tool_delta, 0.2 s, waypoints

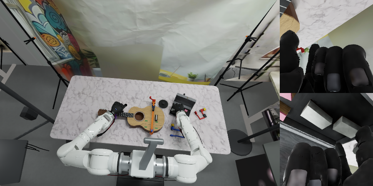R 338 1377 612, -45 86 25, -34 9 -94, 37, tips 13 -131 211, 27 -164 199, 12 -122 113, 25 -126 115, 25 -115 98. L -146 1254 564, 43 88 18, 31 -34 89, 34, tips -18 146 191, -6 179 196, -9 130 109, -4 126 98, 9 126 85. Camera 1416, 0 87 50, 100 0 0

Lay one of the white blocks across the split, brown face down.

R506502512498501499504t501499500i500500500 L500500499500500501503t500500500i500499500r500500500
